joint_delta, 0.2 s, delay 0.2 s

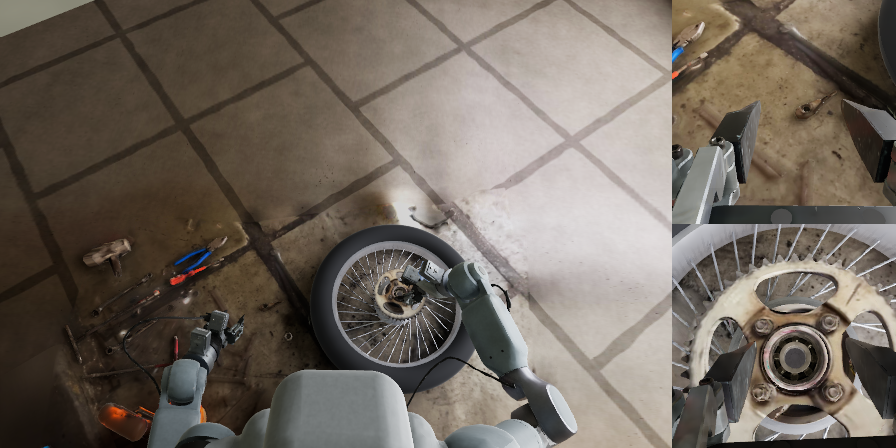R joints -41 52 -2 79 -5 -27 -59, 496 -186 175, 20 46 -86, 92 -38 1, 61. L joints 97 -66 -44 -116 -15 35 18, 385 309 238, 72 -17 -67, -23 -97 0, 53. Camera 25 4 1541, 45 1 -89, 3 -100 0

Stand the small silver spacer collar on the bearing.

R503441526562521460453501 L528588596408335589273494
